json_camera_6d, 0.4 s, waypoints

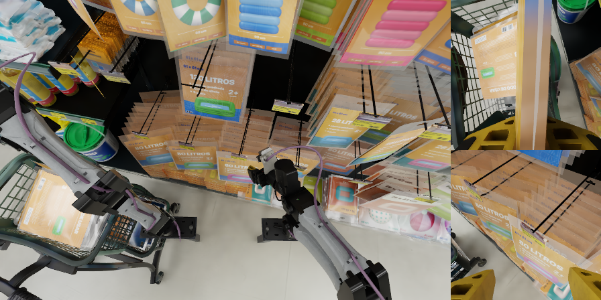R 126 56 839, -43 -41 81, 87 -43 24, 57. L -515 -18 610, -47 31 83, 43 -74 52, 13. Camera 1736, -1 -42 -91
{"right": {"position": [0.126, 0.056, 0.839], "rotation": [-0.251, -0.805, -0.537, 0.870, -0.431, 0.240], "gripper": 0.057}, "left": {"position": [-0.515, -0.018, 0.610], "rotation": [-0.770, -0.601, -0.215, 0.433, -0.739, 0.517], "gripper": 0.013}}

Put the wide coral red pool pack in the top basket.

{"right": {"position": [0.179, 0.056, 0.833], "rotation": [-0.144, -0.870, -0.471, 0.976, -0.203, 0.076], "gripper": 0.059}, "left": {"position": [-0.598, 0.001, 0.639], "rotation": [-0.725, -0.634, -0.269, 0.270, -0.621, 0.736], "gripper": 0.000}}
